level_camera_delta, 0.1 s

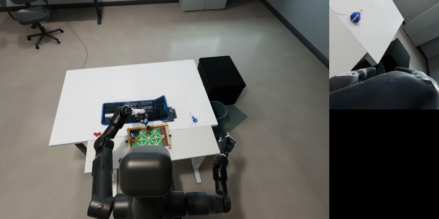R 434 1098 553, -17 36 92, 54 -74 39, 28, tips -33 87 168, -36 138 179, -33 94 115, -52 94 112, -70 99 108. L -116 1059 629, 51 76 -41, 31 28 91, 31, tips 3 88 165, 5 143 177, 14 99 111, 32 102 111, 50 107 111. Camera 1237, 1 82 57, 100 -2 0

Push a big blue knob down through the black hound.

R500500500500500500506t500500500i500499500 L505511501497499497491t500500500l500500500
